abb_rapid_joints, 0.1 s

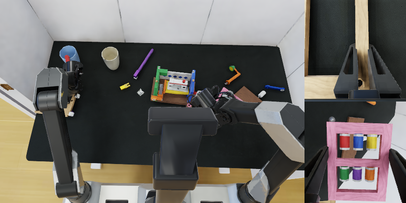R joints 43 97 -53 22 -54 -25, 311 -233 164, 60 -41 -68, 59 -35 73, 83. L joints 7 128 -75 14 34 -71, 400 474 21, 10 59 -80, 99 -16 0, 16. Camera -30 40 968, 39 1 -92, 1 -100 -1
T_ROB_R: MoveAbsJ [42.9,97.4,-53.0,21.6,-53.9,-24.7], vmax, fine, tool0;
T_ROB_R: g_MoveTo 83.5;
T_ROB_L: MoveAbsJ [7.0,128.2,-74.6,13.6,33.5,-70.6], vmax, fine, tool0;
T_ROB_L: g_MoveTo 16.0;

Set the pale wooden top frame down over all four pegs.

T_ROB_R: MoveAbsJ [46.2,96.1,-51.6,18.0,-54.4,-41.0], vmax, fine, tool0;
T_ROB_R: g_MoveTo 42.4;
T_ROB_L: g_MoveTo 0.0;
